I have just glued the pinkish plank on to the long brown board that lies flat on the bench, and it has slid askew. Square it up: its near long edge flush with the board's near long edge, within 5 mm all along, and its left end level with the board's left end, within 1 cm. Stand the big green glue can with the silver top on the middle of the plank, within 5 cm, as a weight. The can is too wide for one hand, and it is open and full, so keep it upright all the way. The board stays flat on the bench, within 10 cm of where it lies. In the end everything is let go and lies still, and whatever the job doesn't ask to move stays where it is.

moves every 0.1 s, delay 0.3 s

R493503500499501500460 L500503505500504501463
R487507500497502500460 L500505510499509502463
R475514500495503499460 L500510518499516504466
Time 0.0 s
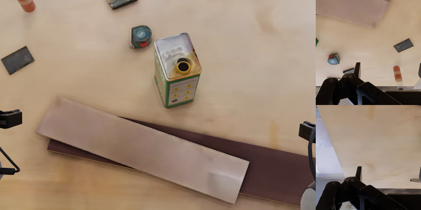C569 R594679308506586550400502507087e567639158 L409681317502587548400500504088e419638166

R465519499493504499460 L500514526498521505476
R459523497492505500460 L501517532498525506486
R458525495491505500460 L500519535498526507500
R459527493491506500460 L500520537498527508500
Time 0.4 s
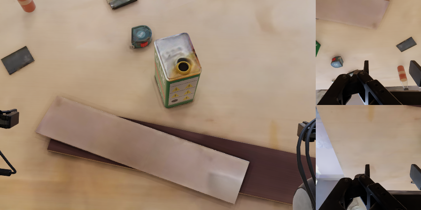C569 R591682308508587548400504509060e566638159 L409683319504588547401497514060e417636169

R460528491491506500463 L499522537497527508500
R460530490491506501473 L498523536497527508500
R461531489491506501483 L498524536498527508500
R462532487491506501492 L497526536498527508500
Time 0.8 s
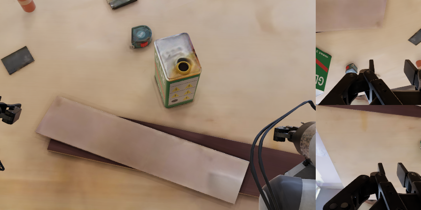C569 R579689307512590541401507513022e565637160 L409690326511589544408492539050e409629178

R462533486491506500500 L497527535498527509500
R463533485491506500500 L497528534498526509500
R464534484490506500500 L497529534498526509500
R465535484490506500500 L496531534498527509500
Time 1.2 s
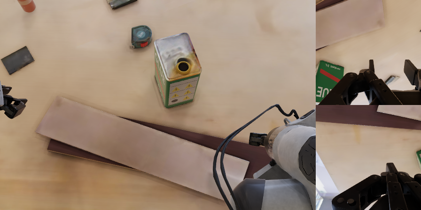C569 R569698304514593534402509517000e565635162 L409699335516591538423488562050e402622192

R466536483490506500500 L496532534498527509500
R467537482490507500500 L497533533498527508500
R468537481490507500500 L498533533498526508500
R469537481490507500500 L498534532498526508500
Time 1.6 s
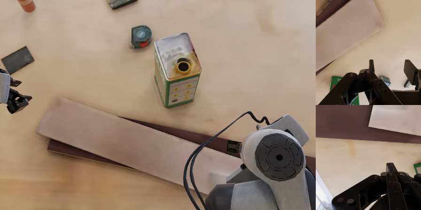C569 R559708300517595526403512521000e564632165 L409708342518593531443484581050e399617206

R470538481490506500500 L498535531499526508500
R471538481490506500500 L498535530499527508500
R472538481491506500500 L497536530499527508500
R473538483491507500500 L496536529498527509500
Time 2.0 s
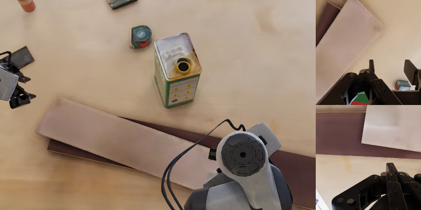C569 R550719296519597517404515525000e564628170 L408719349519595524468483593050e400614222

R473538484492507500500 L495536529499526510500
R475539484492507500500 L495536527498527511500
R475539484491506500500 L495537526498527511500
R477538485491506500500 L495538523497527511500
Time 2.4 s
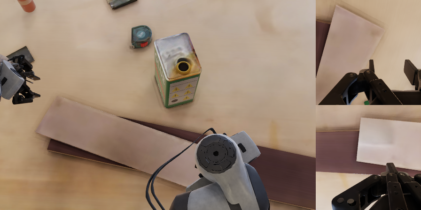C569 R544730290521597508406519528000e562624177 L409730355521596518495483598050e409614239

R478537486491507500500 L496538521496527511500
R480536488492506500500 L496539518496528510500
R481536489493506501500 L496538517496528508500
R483535490495505501500 L497537515496527507500
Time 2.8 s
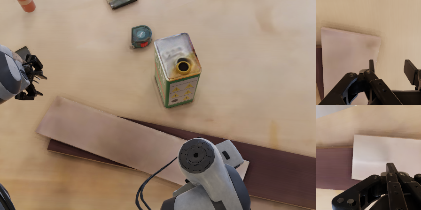C569 R538741284524597500408523531000e561619187 L408741361515598513523484596050e426616254

R485533490496504501500 L498534513496526506500
R489524493498503501500 L499524510497519504500
R493522494 L500521509497518503500e498513520
R496520495 L501518509498517502500e492509517
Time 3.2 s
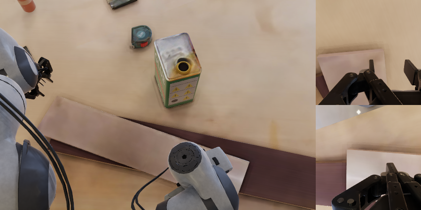C569 R535752280524597494409525533000e558616198 L407753365508599506549491586050e436623266

R499519495 L500516508499516503500
R501515497 L498510508500512502500
R502513498 L498509507500511503500
R502511499 L499508506500511503500e487502507
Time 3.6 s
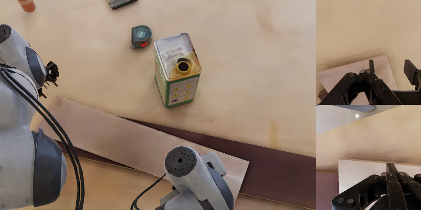C569 R532758278522597492409524533000e557614205 L407760366505600502565496576050e438627273

R502511499 L499508506500511503500e484501506
R502511499 L499508505500510502500
R503511498 L498506505500509502500
R503511498 L499505505500509502500
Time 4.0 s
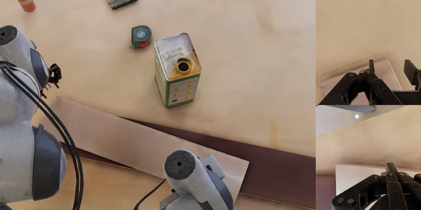C569 R532762277522597492409524534000e557614210 L407764366502600500573498569050e436629275

R502508499 L500503505501507502500e488500503
R502505500 L500502505501505501500e488499502
R502503501 L499500504
R502501502 L499497504
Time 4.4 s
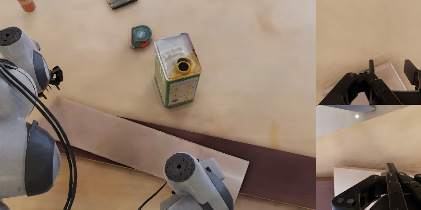C569 R532765276522597492409524534000e557613213 L407766367501600499578500563050e434629277

R502501502 L500496504
R502500502 L501495503
R502500501 L501496503
R502500501 L501496503
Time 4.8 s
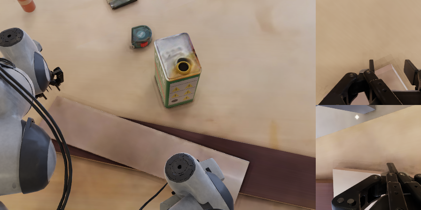C569 R532766276522597491409524534000e557613214 L407768367500600499580500560050e432630278

R502500501 L501496503
R502500501 L501496503
R502500501 L501496503
R502500502 L501496502
R502500502 L501496501
L501496499
L501497499
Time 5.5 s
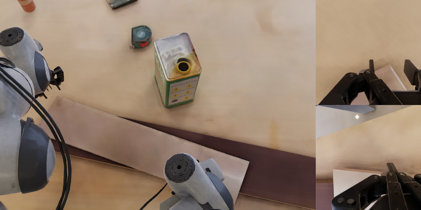C569 R532766276522597491409524534000e556613214 L407768368500600500580500560050e432630278

L501498498
L501499498
L500500497
L500500497
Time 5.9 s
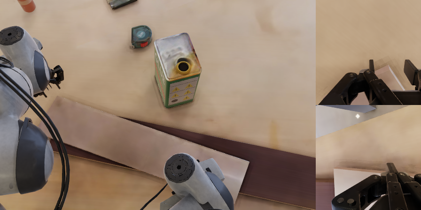C569 R532766276523597492409524534000e556613215 L407767368500600500580500560050e431630277

L500500497
L501500497
L501500497
L501500497
R500509498 L502511496
R500518496 L503521495
R500525495 L502527496
R499528494 L501532497e490512516
R498523494497501502500 L500527499e487510514
R496516495496502503500 L498520498
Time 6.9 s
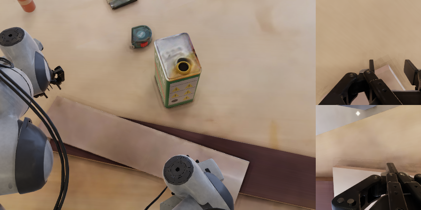C569 R533768277525597494409525534000e556613217 L407768368500600500580500560050e430630278

R495508498497502503500 L498511495
R496502502498501502500 L500506493
R497499505 L503504490e490496496
R499497507 L505502487e488494494
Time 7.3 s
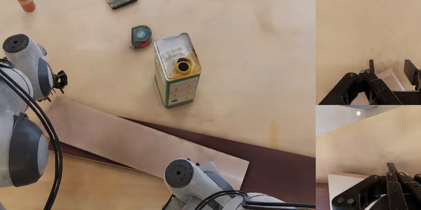C569 R534774276524597493409525534000e558613229 L408774367500600500580499560050e428632280

R501498507 L504501485
R502498508 L503499484
R505499507 L502499485
R506499505499498500500 L502500486499498500500
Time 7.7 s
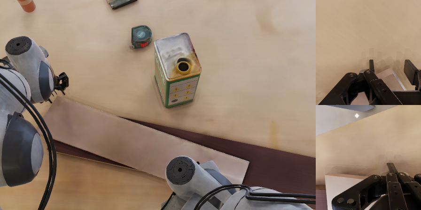C569 R533774277523597492409524535000e559614231 L409775366500600500580500560050e426631280

R511500505498497500500 L502501485499497500500e492494492
R514500506498495500500 L502502483499496500500e491493492
R520500508498494500500 L503502479500495500500
R523500509499494500500 L505501477500494500500
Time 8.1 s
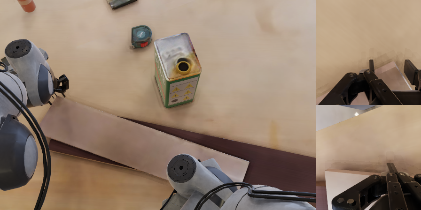C569 R534774279523597493409524535000e560614232 L410775363500600500580500560050e424630278

R523500508499494500500 L507501477499495500500
R521500507499494500500 L509501478499495499500
R519499507500494500500 L510501480499496499500
R517499507500495500500 L511502481499496499500
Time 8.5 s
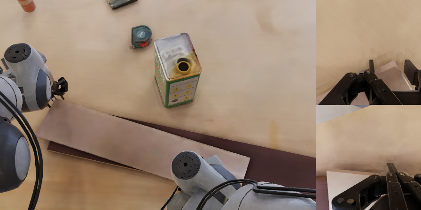C569 R537774280523597493408524531000e560614232 L409775360499600501577500564050e422628277

R516498506500495500500 L511502482498497499500
R516498506501495499500 L512502482498497499500
R516498506501495499500 L512502482498497499500
R514498505501496499500 L512502484498497499500
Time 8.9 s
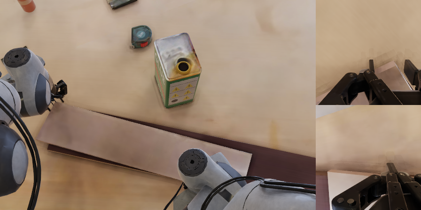C569 R541774282523597493407524528000e561614233 L409775358499600501575500566050e422627275

R512498504501497499500 L512502486
R510498503 L512502488
R509498503 L512502489e500497496
R509498502 L511502490e500497496
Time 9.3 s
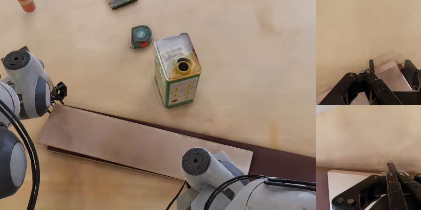C569 R543774283523597493407524526000e562613233 L409775356499600501573500568050e422626274

R509498502 L510502490
R508498502 L508502491
R508497502 L506503492
R508497502 L506503492
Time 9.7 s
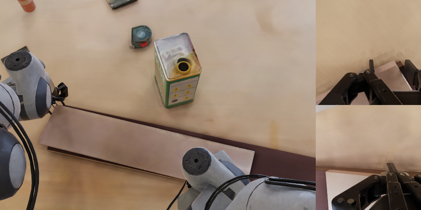C569 R543774283523597493406524526000e562613233 L410774355499600501573500568051e422626274

R508497502 L505503493
R508498502 L505503493
R508498502 L505503493
R508498502 L505503493
R507497502 L505503493
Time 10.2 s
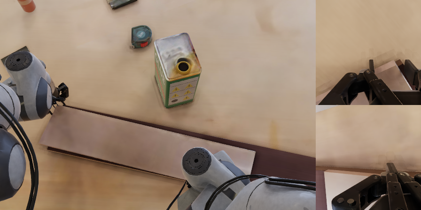C569 R543774283523597493406524526000e562613233 L411774355499600501573500569051e422626273

R507497502 L505503493
R506498502 L504503494
R505498501 L503502495
R504498501 L503502495
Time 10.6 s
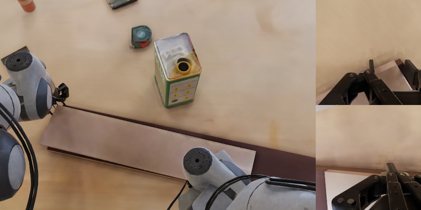C569 R544774283523597493406524525000e562613233 L411774354499600501573500569051e422626273

R505498501 L503502496
R505498501 L502502496
R505498501 L502502496
R504498501 L502502496
R504498501 L502502496
R504498501 L502502497
R503498501 L502502497
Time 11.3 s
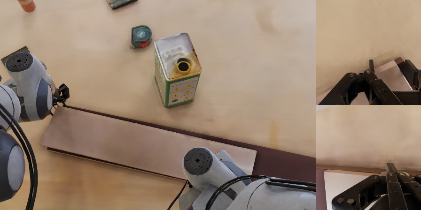C569 R544774283524597494406524525000e562613233 L412774354499600501573500569051e422626273

R503498500 L502502497
R503498500 L502502497
R503499500 L502502497
R502499500 L501502498
R502499500 L501502498
R502499500 L501502498
R502499500 L501502498
R502499500 L501502498
R501499500 L501502498
L501502498
L501502498
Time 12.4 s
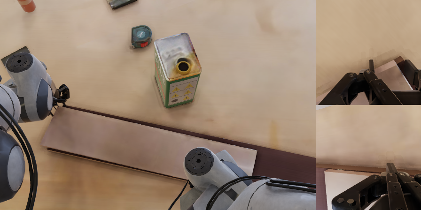C569 R545774283524597494406524525000e561613232 L412774353499600500573500569051e422625273

L501502498
L501502498
L501502498
R503499500 L503502497
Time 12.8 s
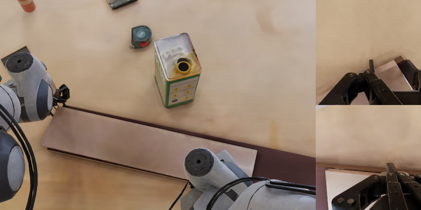C569 R545774283524597495406525524000e561613232 L412774353500600500573500569051e422625273

R506499500 L506502495
R509499500500499501500 L508502494
R510500500 L509502493
R507500500 L508501495
R507500499 L509500496500499500500
R507500499 L510500496
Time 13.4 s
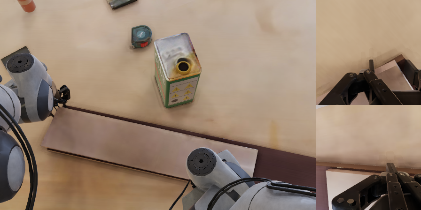C569 R547774284524597495406524524000e561613231 L413775352500600500573500569051e422625273

R506500499 L509500497
R504501499 L507500498
R501501498 L505500499
R500501498 L504499501
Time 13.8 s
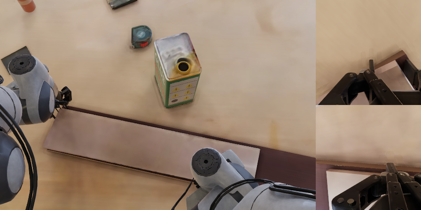C569 R549773284524597495406524523000e561613230 L414775351500600499572501569051e422625272

R500501498 L504499501
R500501498 L503499501
R500501498 L503499501
R500501498 L503499501
L503499501
L503499501
L503499502
L502499502
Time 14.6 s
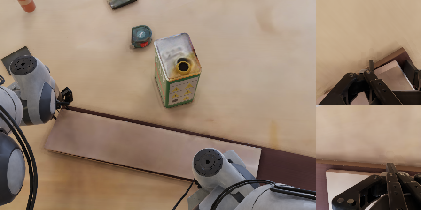C569 R550773284524597495406524523000e561613229 L415775350500600499572501569051e422625272

L502499502
L501499503
L500499503
L500499503
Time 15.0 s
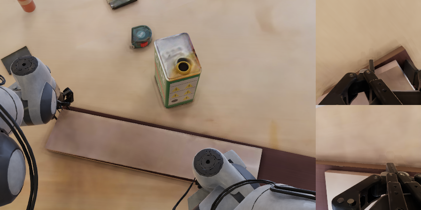C569 R550774284523597495406524523000e561613229 L416775350500600499572501569051e423625272

L500499503
L499499503
R499494497 L499499503
R498487495 L499499503
R500480497 L499499503
R505474501501498497500 L499499503
R515465513502498498500 L499499503
R523459523502498501500 L499499503
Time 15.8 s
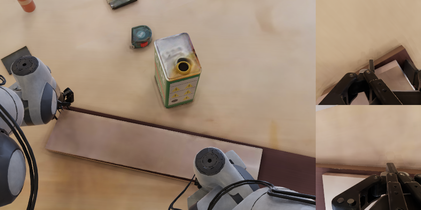C569 R548773283521598493405522524000e560613227 L416775350500600499572501569051e423625272

R529462531502499503500 L498499503
R531468534501499504500 L498499503
R526476531500499504500 L498499503
R525484532498500505500 L498499503
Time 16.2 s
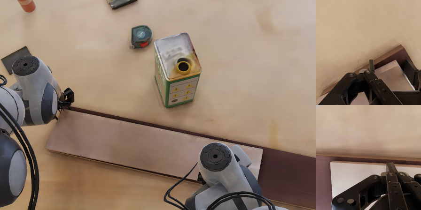C569 R551765287520598496405520523000e558613216 L416775350500600499572501569051e423625272

R526490535498500505500 L498499503
R526493535497500505500 L498499502
R526500537497500505500 L498499502
R527505539497500506500 L498500502
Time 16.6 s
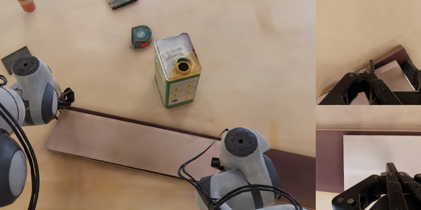C569 R559757297515599500404515522000e560613212 L416775350500600499572501569051e423625272

R525509538497499506500 L498500502
R526515540497499507500 L498500502
R527520541498499507500 L498500502
R525522539498499506500 L498500502
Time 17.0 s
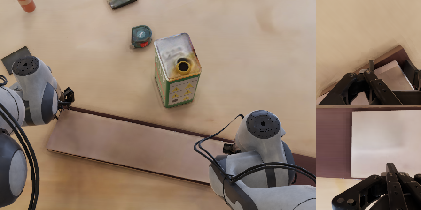C569 R567755307511599501403510522000e563612219 L416775350500600499572501570051e423625272

R524530536498499506500 L497500502
R522535533498499506500 L497500501
R518535528498500505500 L497500501
R514537520497500503500 L497500501
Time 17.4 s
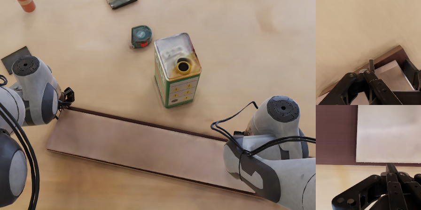C569 R574758317505600502402504521000e570613231 L416775350500600500572500570051e423625272

R509536514497500502500 L497500501
R506532510 L497500501
R504528507 L497500501
R503524506 L497500501
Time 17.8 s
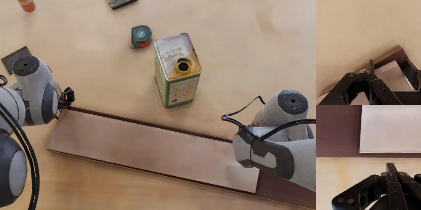C569 R579765323501600502402500520000e577615244 L416775351500600500572500570050e423625272

R503519505 L497500501
R502514503 L498500501
R501511502
R501508499
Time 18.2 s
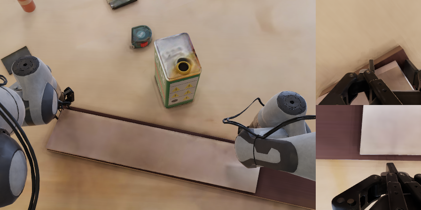C569 R580772324499600501402499519000e581618250 L416775351500600500572500570050e423625272

R501506496
R501506495
R500505493
R500505492
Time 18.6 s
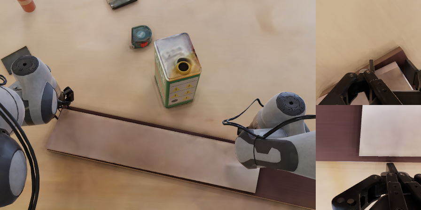C569 R580773324499600501402499520000e582619252 L416775351500600500572500570050e423625272

R500505491
R500504492
R501503494
R501503495
R501502496
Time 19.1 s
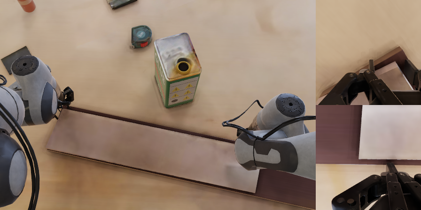C569 R579774323499600500402499519000e582619252 L416775351500600500572500569050e423625272

R501502496
R501502496
R502502496
R502502496
R502502496
R502502497
R503502497
